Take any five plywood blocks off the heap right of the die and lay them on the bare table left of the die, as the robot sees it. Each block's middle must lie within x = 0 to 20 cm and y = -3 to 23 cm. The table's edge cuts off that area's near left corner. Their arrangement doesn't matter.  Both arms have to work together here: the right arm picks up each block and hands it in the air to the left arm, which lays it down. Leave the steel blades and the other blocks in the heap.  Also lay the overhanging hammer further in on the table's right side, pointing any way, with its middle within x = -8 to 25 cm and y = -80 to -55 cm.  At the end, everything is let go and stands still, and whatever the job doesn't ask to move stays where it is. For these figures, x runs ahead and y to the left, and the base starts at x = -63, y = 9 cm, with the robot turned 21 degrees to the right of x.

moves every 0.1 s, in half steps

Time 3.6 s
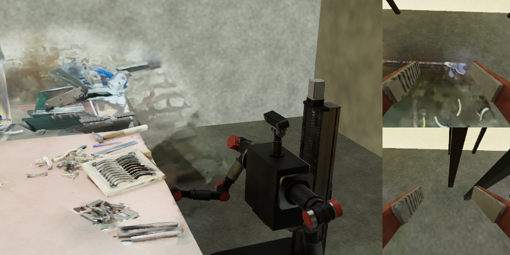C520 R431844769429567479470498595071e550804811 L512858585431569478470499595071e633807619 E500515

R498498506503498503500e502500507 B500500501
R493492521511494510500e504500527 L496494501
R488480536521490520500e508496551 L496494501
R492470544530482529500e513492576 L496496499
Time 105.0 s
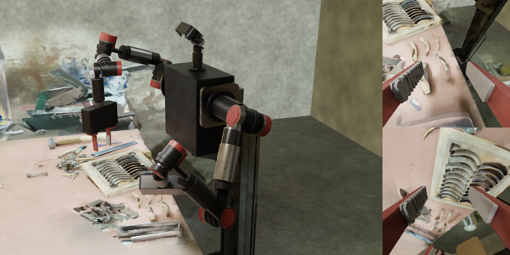C520 R418664647500600500559500581059e411588716 L480680584502564577600499499060e526679546 E491549

hold
hold
hold
hold
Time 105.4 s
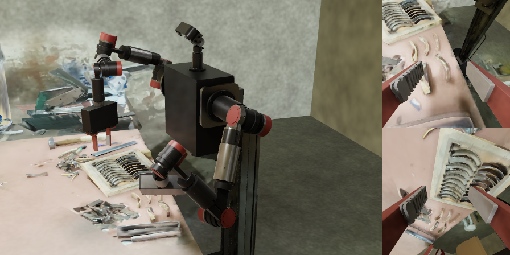C520 R418664647500600500559500581059e411588716 L481680584502564577600499499060e526679546 E491549

done
